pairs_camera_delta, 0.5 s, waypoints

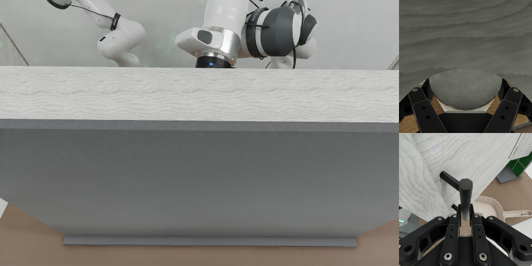R -666 -235 826, 70 61 37, -34 74 -57, 16. L -5 12 480, -23 97 -8, -97 -21 15, 77. Camera 879, 1 -60 -80

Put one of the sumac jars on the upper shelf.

R: position x=+3 y=+3 z=-4 rotation rx=-0.1 ry=+0.5 rz=-0.5 grip=-15 | L: position x=-2 y=+0 z=+0 rotation rx=-0.1 ry=+0.2 rz=+0.3 grip=-36
